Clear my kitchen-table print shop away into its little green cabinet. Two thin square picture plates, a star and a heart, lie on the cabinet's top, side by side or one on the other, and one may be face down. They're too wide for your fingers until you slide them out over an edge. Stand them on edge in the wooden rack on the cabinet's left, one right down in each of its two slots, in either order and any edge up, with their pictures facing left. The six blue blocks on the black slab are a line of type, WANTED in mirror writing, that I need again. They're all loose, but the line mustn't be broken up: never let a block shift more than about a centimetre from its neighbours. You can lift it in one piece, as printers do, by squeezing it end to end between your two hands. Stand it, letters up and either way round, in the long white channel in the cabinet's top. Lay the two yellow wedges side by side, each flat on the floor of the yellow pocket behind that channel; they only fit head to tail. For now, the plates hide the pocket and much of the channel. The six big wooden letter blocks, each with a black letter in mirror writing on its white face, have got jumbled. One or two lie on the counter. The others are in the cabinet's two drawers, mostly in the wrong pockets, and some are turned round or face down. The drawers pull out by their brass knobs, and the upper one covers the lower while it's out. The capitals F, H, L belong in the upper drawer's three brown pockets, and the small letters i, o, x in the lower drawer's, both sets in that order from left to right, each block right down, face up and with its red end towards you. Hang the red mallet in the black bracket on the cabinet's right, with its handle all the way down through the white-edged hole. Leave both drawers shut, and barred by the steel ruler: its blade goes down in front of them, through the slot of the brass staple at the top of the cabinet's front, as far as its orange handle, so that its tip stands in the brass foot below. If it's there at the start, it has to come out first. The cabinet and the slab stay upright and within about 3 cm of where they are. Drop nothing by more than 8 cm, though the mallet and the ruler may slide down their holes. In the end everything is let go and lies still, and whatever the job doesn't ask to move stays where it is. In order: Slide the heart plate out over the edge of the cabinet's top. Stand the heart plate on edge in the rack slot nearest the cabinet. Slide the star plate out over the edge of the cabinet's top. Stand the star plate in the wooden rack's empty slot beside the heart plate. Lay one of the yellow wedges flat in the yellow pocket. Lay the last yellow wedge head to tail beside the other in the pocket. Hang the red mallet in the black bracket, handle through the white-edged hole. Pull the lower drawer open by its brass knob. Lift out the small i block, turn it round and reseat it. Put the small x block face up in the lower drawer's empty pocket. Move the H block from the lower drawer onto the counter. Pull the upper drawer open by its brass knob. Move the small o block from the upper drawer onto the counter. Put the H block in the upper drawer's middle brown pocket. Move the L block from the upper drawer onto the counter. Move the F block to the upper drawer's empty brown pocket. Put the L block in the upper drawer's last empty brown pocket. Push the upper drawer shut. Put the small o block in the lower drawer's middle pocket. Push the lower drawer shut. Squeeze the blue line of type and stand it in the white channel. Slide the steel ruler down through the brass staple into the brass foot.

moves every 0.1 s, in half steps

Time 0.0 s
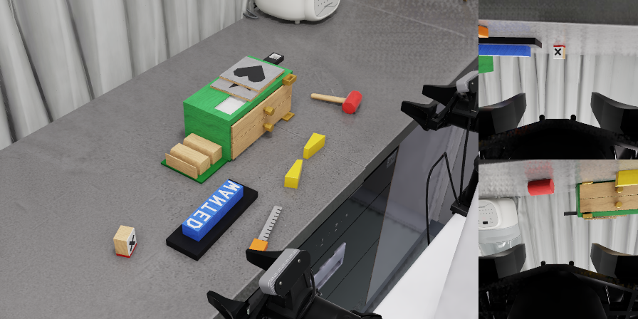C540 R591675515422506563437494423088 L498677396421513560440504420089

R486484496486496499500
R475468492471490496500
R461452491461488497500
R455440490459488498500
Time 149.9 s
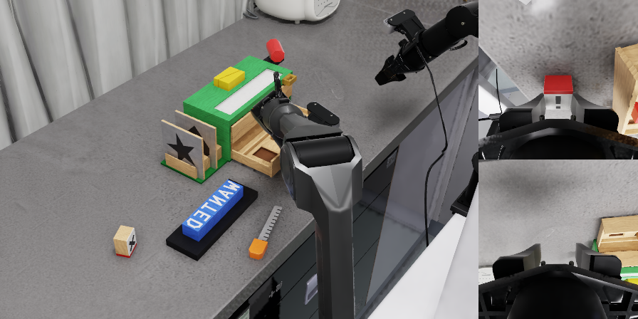C540 R580674534453578542432498427047 L539697478541586530442500581033

L500500500500498500467
L500500500500498500467
L500474500
L502450499
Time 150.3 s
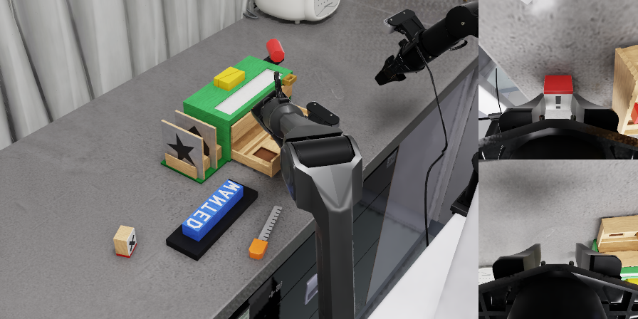C540 R580674534453578542432498427047 L539697478541586530440500580033

L497426503501488504490
L491406508504476507490
L486402512505464509490
L483404511506458508490
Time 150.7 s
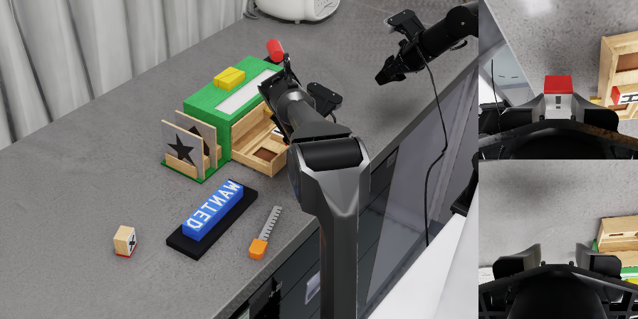C540 R580674534453578542432498427047 L538685478533588534430498572033

L480406514509454508490
L477404516511454507490
L474404519515452506490
L471404519517452504490
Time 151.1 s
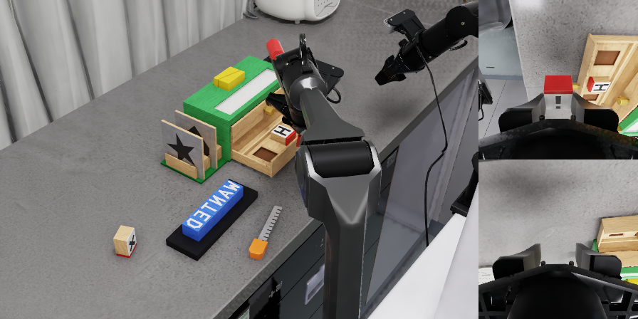C540 R580674534453578542432498427047 L536673480520588543414494551033

L470406520520452502490
L467404523523452502490
L464406525524454501490
L461408528524454501490
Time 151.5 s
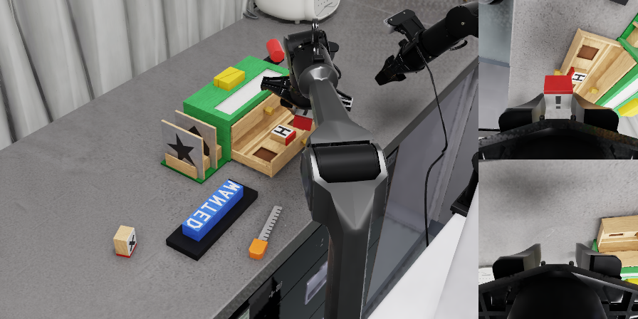C540 R580674534453578542432498427047 L532661483508585552404492527033

L453416531526454499490
L449422532526454499490
L443446538520454499490
L441466542517452499490
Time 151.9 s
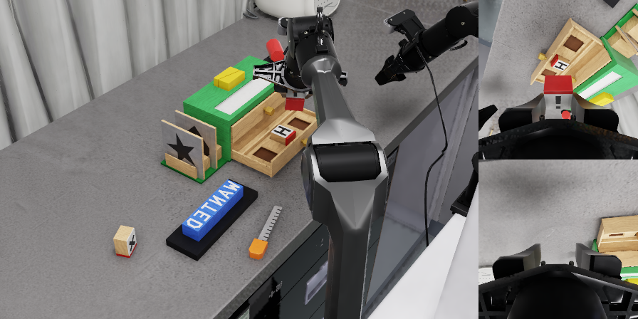C540 R580674534453578542432498427047 L526654486496581558400495501033

L444498542510452499490
L447520539504454499490
L453528537503454500490
L455530533503456500490
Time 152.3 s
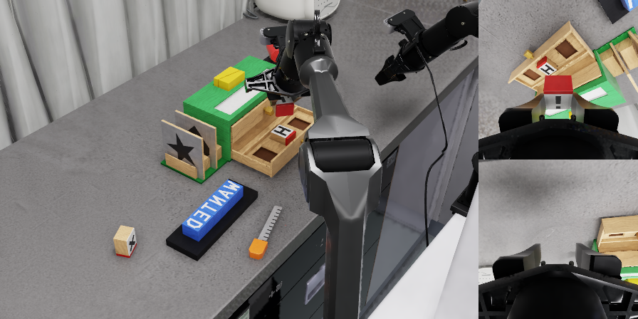C540 R580674534453578542432498427047 L521661491486584552403499475033

L458530530505454503490
L459532529507454505490
L461532528506454508490
L461534528506456508490
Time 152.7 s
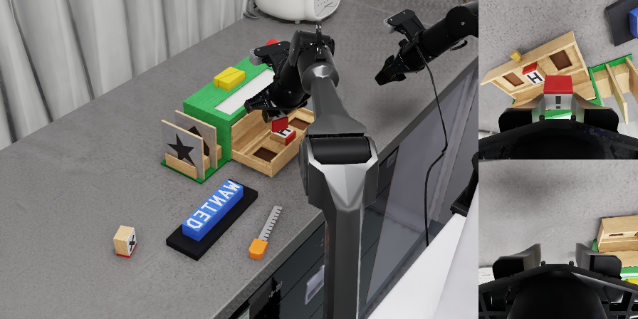C540 R580674534453578542432498427047 L518672493476587543413501450033

L461534528509456511490
L461528525510458512490
L466508521512470514490
L467500520511476517490
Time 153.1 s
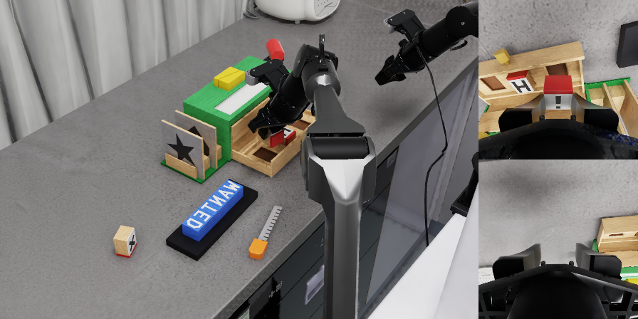C540 R580674534453578542432498427047 L515682495468588535427500432033

L467494520511480517490
L470492520511482517490
L470482517511488517490
L472478516511490517490
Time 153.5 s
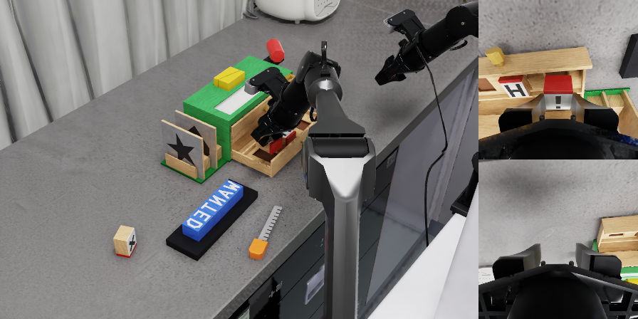C540 R580674534453578542432498427047 L514687496463587532434500425033

L470476514510492518490
L472478516510492518490
L472478516510492518490
L470478514510492518490
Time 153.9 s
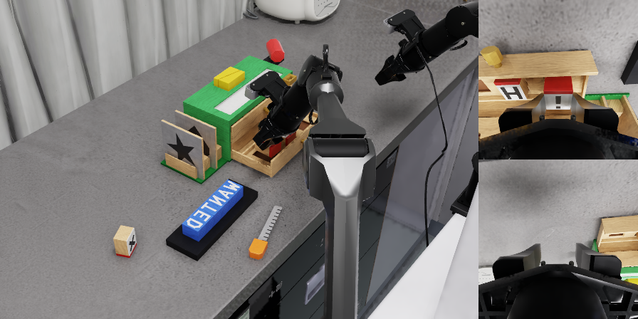C540 R580674534453578542432498427047 L514690497460587530439500421033

L470476514510492518490
L472470513509496516490
L472464513509500516490
L472460510507502518490
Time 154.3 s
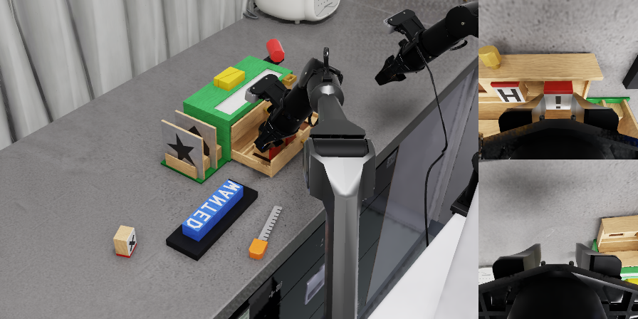C540 R580674534453578542432498427047 L514691497459586529441500419033

L472460510507502518490
L472460510507502518490
L474460509507502518490
L477466506506502513490
L483474504503500510490
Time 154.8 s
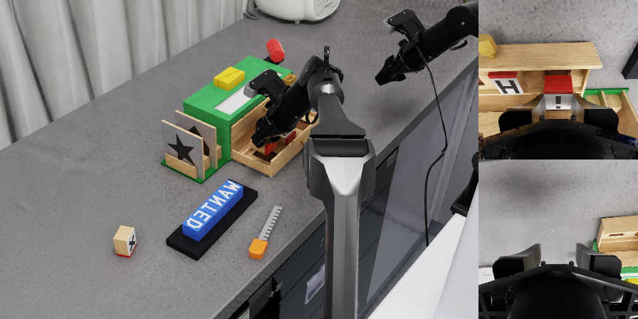C540 R580674534453578542432498427047 L511689498455584531441498419033

L488480502504500507490
L493486501
L497494500
hold
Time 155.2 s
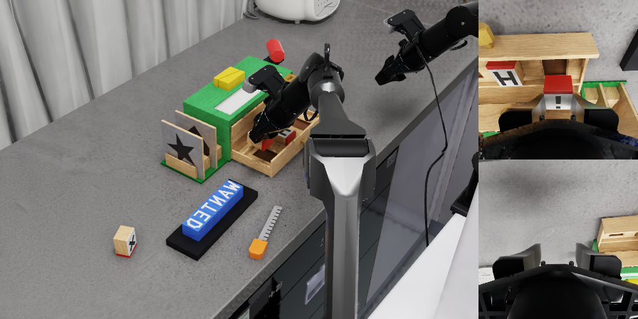C540 R580674534453578542432498427047 L510687499453582532441498419033

hold
hold
hold
L506512498499500496490
L509520498496500493490
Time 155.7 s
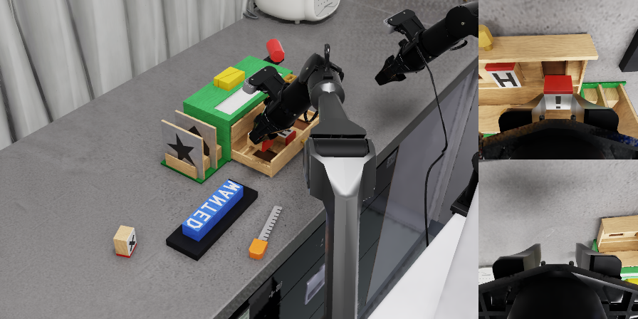C540 R580674534453578542432498427047 L510687498453582532441497419033

L512524498498500491490
L510520499498500491490
L507522499496498493490
L507522499498498494490
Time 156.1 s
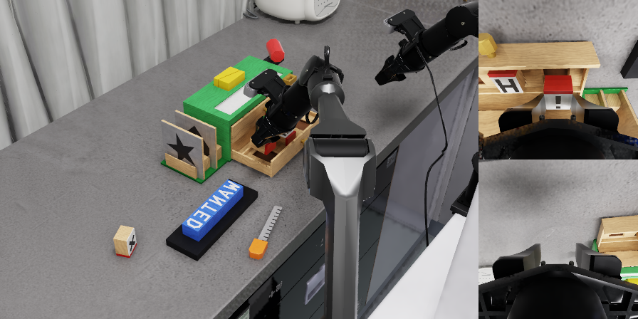C540 R580674534453578542432498427047 L512689498455584531441499419033

L507526499496498493490
L507530499496498493490
L507532499495498491490
L506528500496498493490
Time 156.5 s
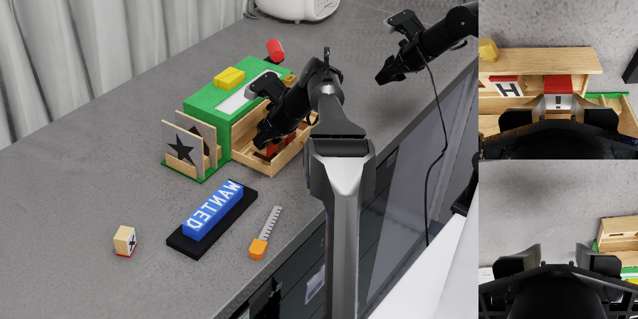C540 R580674534453578542432498427047 L513691498457585530442499419033

L504524499498498494490
L502518499
L500516500
L500514500
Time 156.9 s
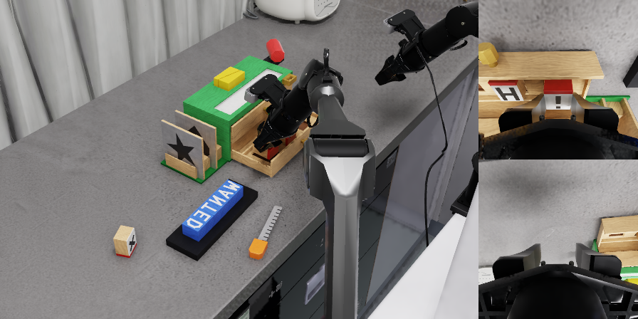C540 R580674534453578542432498427047 L513692498458585530442500419033

L500512500
L500512500
L500510500
L500508500
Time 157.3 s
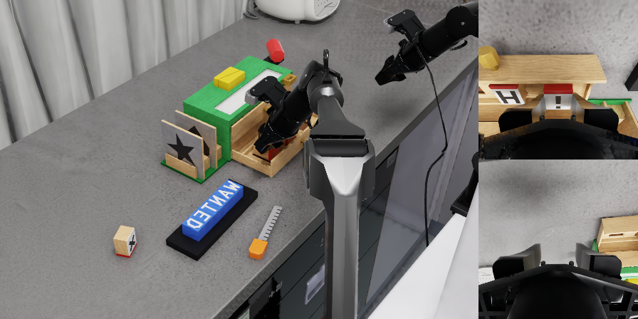C540 R580674534453578542432498427047 L513693498459586530442500419033

hold
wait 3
L500506500
L500514500
L500520500
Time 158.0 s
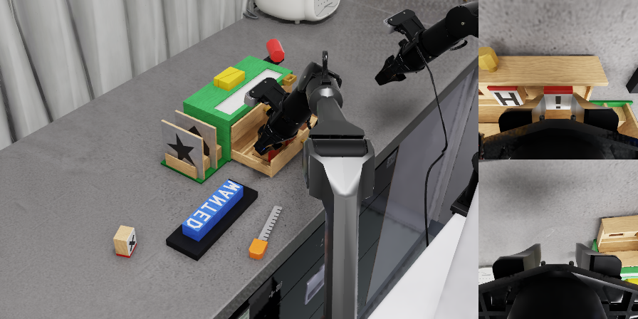C540 R580674534453578542432498427047 L513694498459586530442501418033

L499524498
L499518498
L499512498
L500512497497500500514
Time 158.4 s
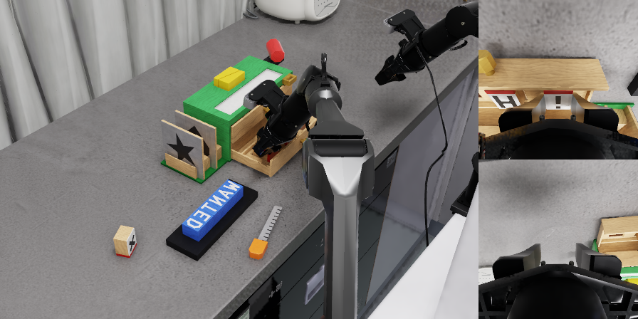C540 R580674534453578542432498427047 L513695498459586530442501418034

L500512497497500500514
L500512497497500500511
L502508499
L502506499
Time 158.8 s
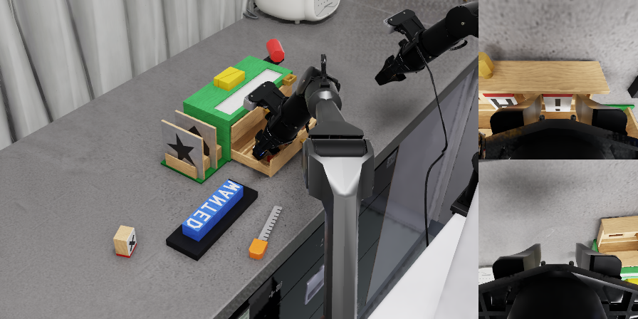C540 R580674534453578542432498427047 L513696498459586530442501418045

L502506499
L506490495
L509472492
L512458490
L515444487
L501434476497514500500
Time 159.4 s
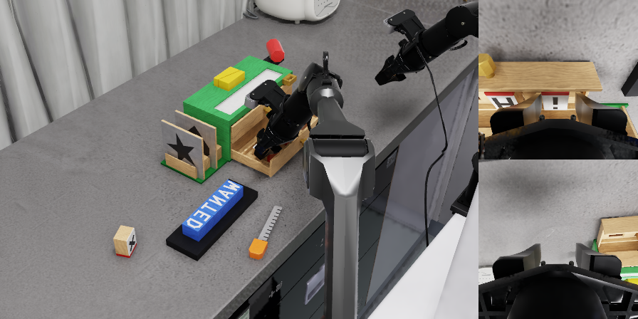C540 R580674534453578542432498427047 L514693496459587527443499418045

L486430462493526498500
L470436449489534496500
L460446443486534496500
L457454442488534495500
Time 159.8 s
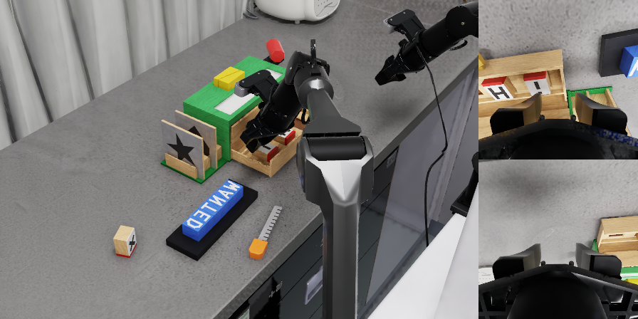C540 R580674534453578542432498427047 L509685488466590528430496429045

L460460443488534495500
L460464443489534493500
L460468443492534494500
L458474444494532492500
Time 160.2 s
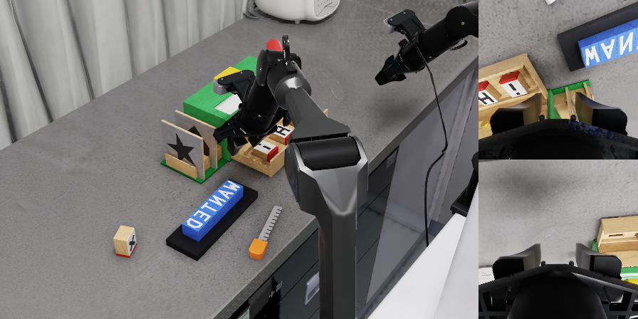C540 R580674534453578542432498427047 L501680478474593528419495442045

L458476444496532493500
L458482447498530491506
L458484449499530490506
L457488452502530490500
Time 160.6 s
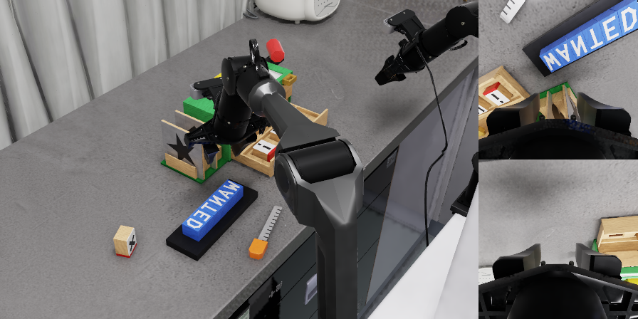C540 R580674534453578542432498427047 L491677468481594528411496455051

L457492452502528490500
L456496454505528491500
L456500456508526491500
L458502459509526489500
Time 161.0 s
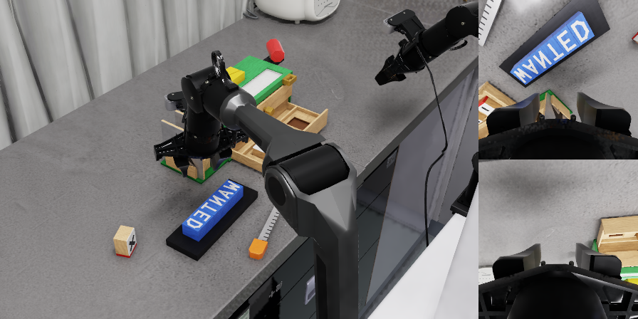C540 R580674534453578542432498427047 L481677458488595530405499468051

L456504464511526491500
L455504465514526491500
L455506462515526493500
L455508462516524494500
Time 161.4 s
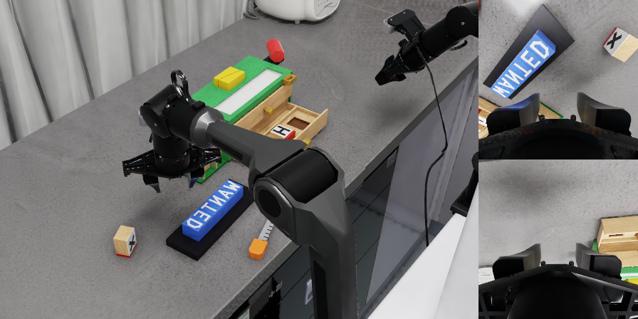C540 R580674534453578542432498427047 L471679448494594534402501480051

L454508463515524496500
L452510465516524497500
L452514467519524497500
L473514486516518494500
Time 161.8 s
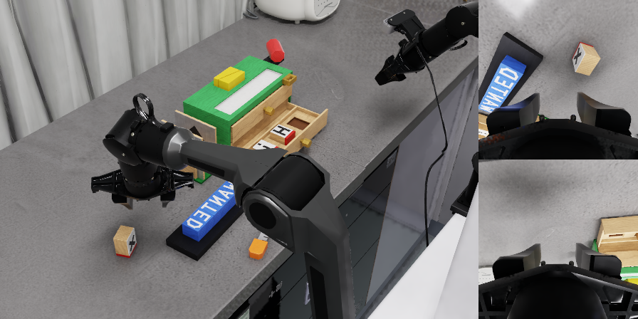C540 R580674534453578542432498427047 L460681438495592539400498492051

L478516490516516494500
L479514494516514494500
L478514492517514496500
L487508500515510493500
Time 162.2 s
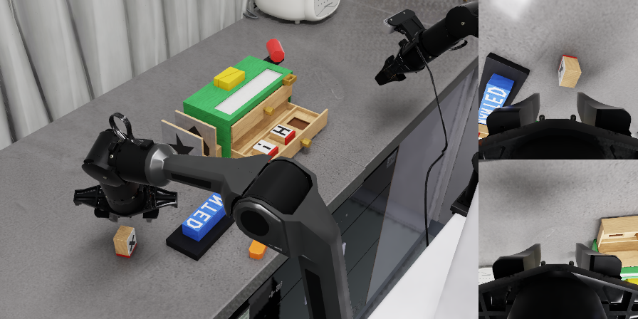C540 R580674534453578542432498427047 L456683433496591542400497499051

L491506505515508493500
L495504509516506494500
L495502509516506494500
L496502511516506494500
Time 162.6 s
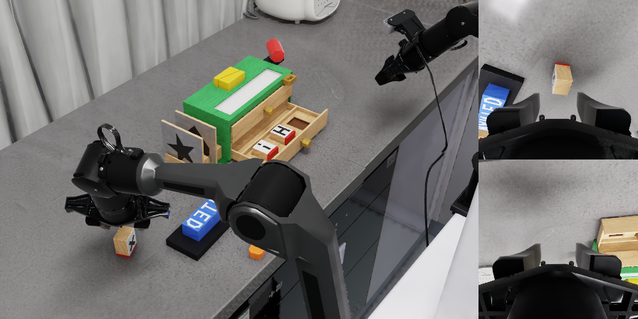C540 R580674534453578542432498427047 L452685429497590543400495503051

L496502511516504494500
L497502513516504491500
L496502514516504491500
L497502515515504493500
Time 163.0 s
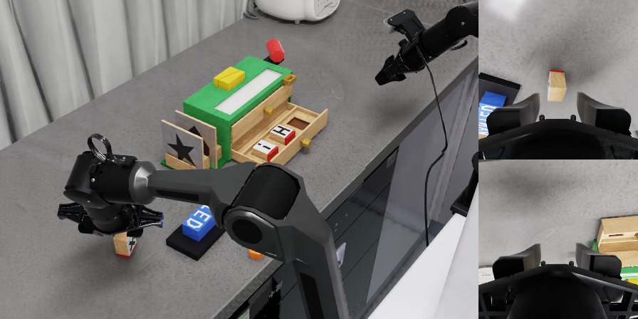C540 R580674534453578542432498427047 L450686427497589545400494505051

L501498520515502493500
L504494523515502493500
L506492526516500491500
L509492526515500493500
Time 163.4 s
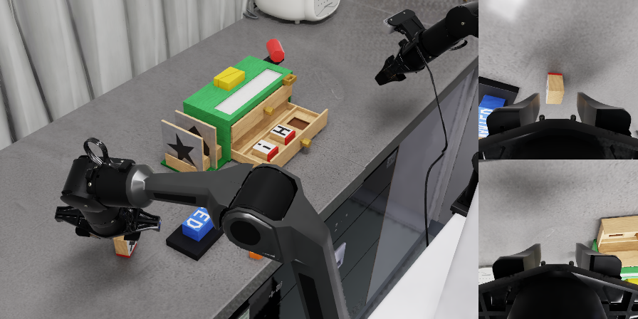C540 R580674534453578542432498427047 L449686426497589545400494506051

L509492526514500491500
L509492526514500491500
L508494525512500493500
L505492519510500494500
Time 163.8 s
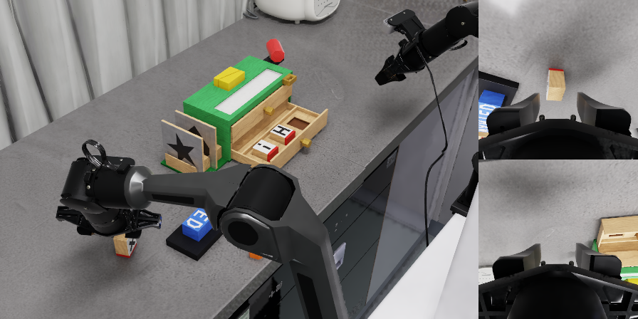C540 R580674534453578542432498427047 L450686428499587549400496506051

L503492513507500496500
L502494506
hold
hold
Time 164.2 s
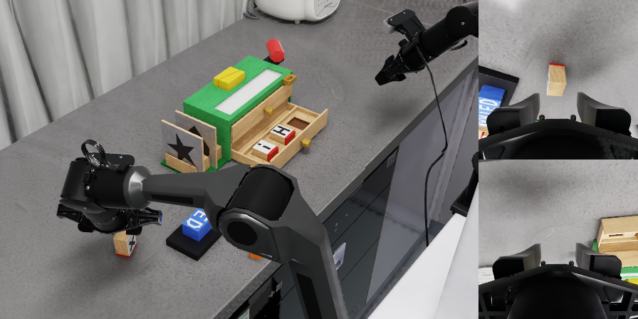C540 R580674534453578542432498427047 L450686429500586551400496506051

hold
hold
L502514506499502498500
L503526510499504498500
L503532513499506498500
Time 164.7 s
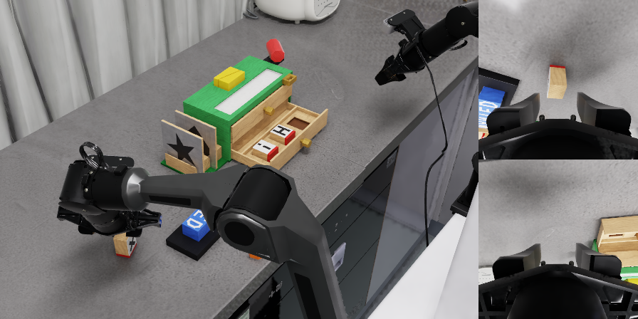C540 R580674534453578542432498427047 L450687430501586550400498507051

L506526513
L506524510
L505524509500502497500
L505524509
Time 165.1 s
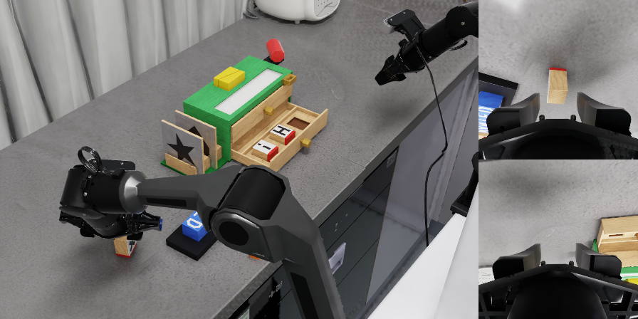C540 R580674534453578542432498427047 L450690431503586551400499509051

L505524509
L505524509
L505524509499502498500
L506518508
